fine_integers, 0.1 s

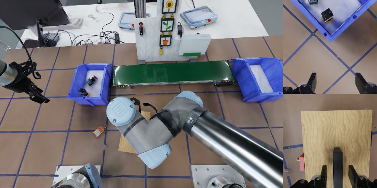R 287 45 184, 1 0 -100, -15 -99 0, 39. L 436 472 270, 0 0 -100, -71 -71 0, 68. Camera 183 -26 814, 41 5 -91, -1 -100 -6
28683,4485,18372,-31301,2309,-81,3938,43573,47245,27022,29002,-12060,11,6758

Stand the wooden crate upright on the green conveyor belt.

28703,4461,16846,-31317,2342,-41,4002,43584,47247,27033,29006,-12038,-2,6745
